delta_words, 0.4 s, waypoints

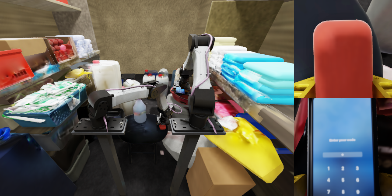R 291 436 827, 8 86 50, 97 4 -24, 81. L 130 701 684, -2 91 41, 100 0 4, 47. Camera 1114, 0 53 85, 100 0 0

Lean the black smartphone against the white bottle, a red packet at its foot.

R up 40 near 1 tipaway 0 close 41 L left 11 up 48 near 7 tipnear 1 cw 4 tipleft 1 close 4
